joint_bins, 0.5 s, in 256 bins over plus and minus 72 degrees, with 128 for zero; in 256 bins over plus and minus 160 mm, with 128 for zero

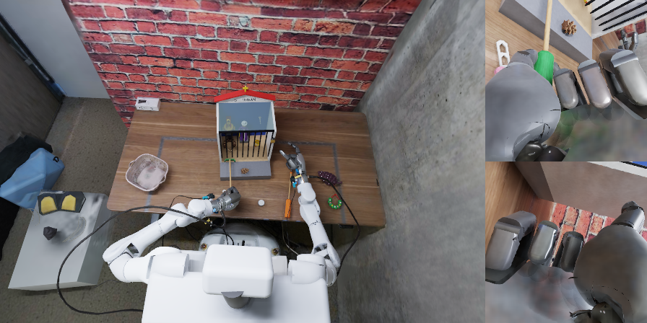R joints -48 -30 -21 -73 35 14 -5, 671 -205 141, 57 81 15, -75 44 48, 94, tips -33 -105 249, -34 -216 249, -3 -137 150, 18 -140 143, 34 -152 127. L joints 57 58 31 -138 128 -34 11, 426 65 96, 83 8 -55, 9 -100 0, 24, tips -44 150 236, -44 183 237, -19 146 142, 0 151 132, 19 159 122. Camera -95 -1 1457, 46 1 -89, 6 -100 2

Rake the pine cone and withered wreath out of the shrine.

128 128 128 128 128 128 128 255 128 128 128 128 128 128 128 128 128 128 128 128 128 128 128 105 120 126 141 116 112 136 0 128 128 128 128 128 128 128 128 128 128 128 128 128 128 128
